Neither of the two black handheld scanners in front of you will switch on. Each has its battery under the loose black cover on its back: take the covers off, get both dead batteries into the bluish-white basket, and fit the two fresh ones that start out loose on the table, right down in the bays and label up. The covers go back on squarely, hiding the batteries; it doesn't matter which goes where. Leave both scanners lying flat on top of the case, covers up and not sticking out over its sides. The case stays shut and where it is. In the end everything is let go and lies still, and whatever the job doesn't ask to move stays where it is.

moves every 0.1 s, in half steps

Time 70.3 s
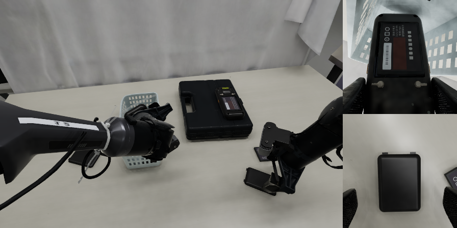C544 R562620315477597512544499590090 L475604348472554580416526453069

L493494491522510518490
L493492491521510516490
L490492497515506511490
L490490501509500507490
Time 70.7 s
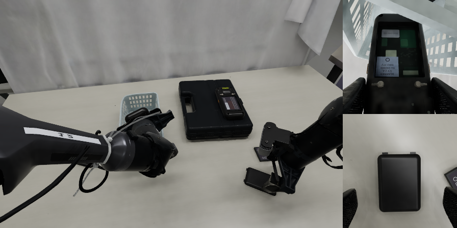C544 R562620315477597512544499590090 L476604347475547585412525460069

L490490503508498505490
L488490503506496505490
L488490503506498505490
L490490503506498505490
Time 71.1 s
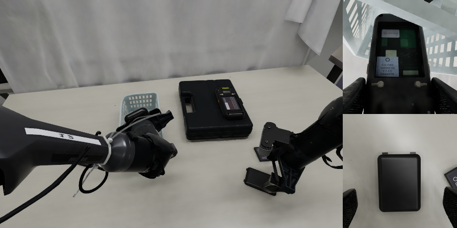C544 R562620315477597512544499590090 L476604347474546585412524460069

L492490501506498505490
L496490502
L498490502
L502492502
